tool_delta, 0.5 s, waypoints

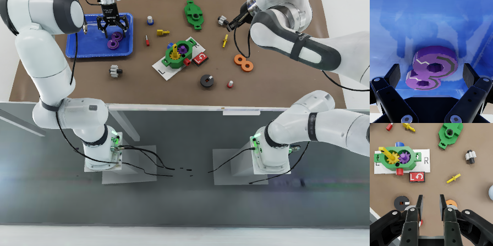R 198 738 646, -29 91 31, 76 2 66, 30. L -344 988 787, 2 87 -49, 100 0 5, 89. Camera 1001, 1 95 31, 100 -1 0

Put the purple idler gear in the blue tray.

R500500500500500500501 L499504493500500500499
